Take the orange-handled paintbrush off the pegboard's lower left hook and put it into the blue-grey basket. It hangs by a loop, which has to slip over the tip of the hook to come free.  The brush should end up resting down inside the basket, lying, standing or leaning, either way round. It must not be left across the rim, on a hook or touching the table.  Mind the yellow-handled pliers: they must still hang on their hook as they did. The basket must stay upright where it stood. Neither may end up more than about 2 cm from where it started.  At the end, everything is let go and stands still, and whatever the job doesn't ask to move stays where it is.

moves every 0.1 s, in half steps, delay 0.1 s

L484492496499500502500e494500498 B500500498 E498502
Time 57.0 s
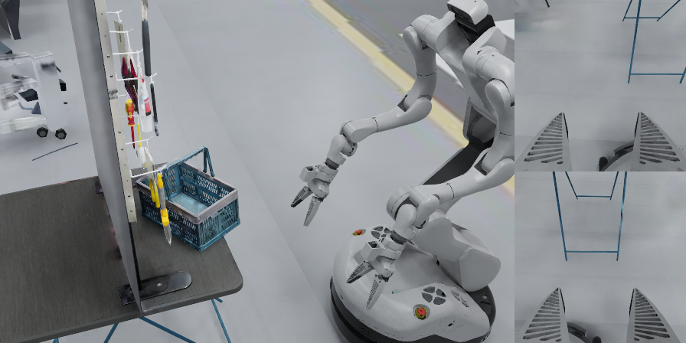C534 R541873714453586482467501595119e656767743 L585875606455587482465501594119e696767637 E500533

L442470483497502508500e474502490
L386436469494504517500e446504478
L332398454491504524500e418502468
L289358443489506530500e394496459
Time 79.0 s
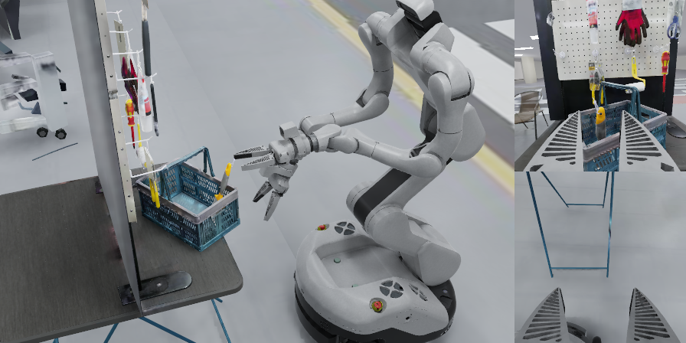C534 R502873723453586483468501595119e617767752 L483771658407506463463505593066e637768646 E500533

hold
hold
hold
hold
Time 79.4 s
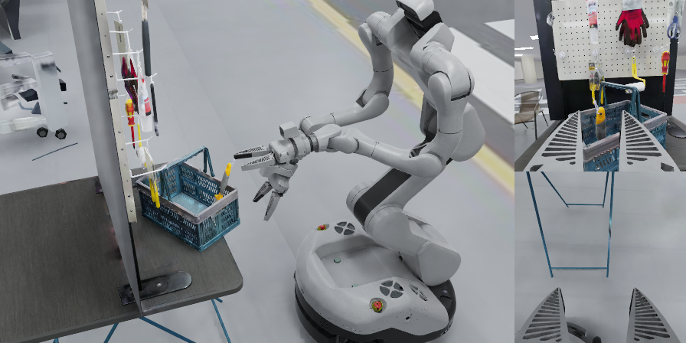C534 R502873723453586483468501595119e617767752 L483771658407506463463505593066e637768646 E500533

done
